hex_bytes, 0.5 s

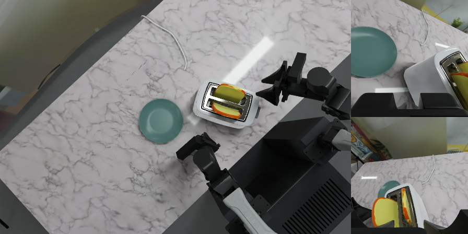R 274 1045 155, -86 44 27, 44 36 82, 52. L 97 1184 -1, -24 63 74, 66 -45 60, 8. Camera 1320, -1 100 6, 100 1 0

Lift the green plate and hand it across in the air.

A7F83B9427F76CEAB049184F5998FD78F8824EED66
